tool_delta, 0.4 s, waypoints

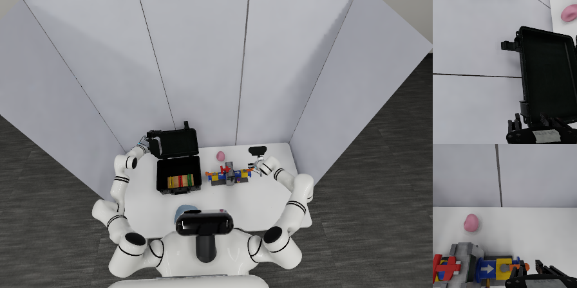R 206 1205 656, -5 86 50, 99 0 11, 25. L -372 1030 753, 10 54 83, 7 83 -55, 43. Camera 1376, -1 83 56, 100 2 0

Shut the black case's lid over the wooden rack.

R500500500500500500501 L506500542500499498501
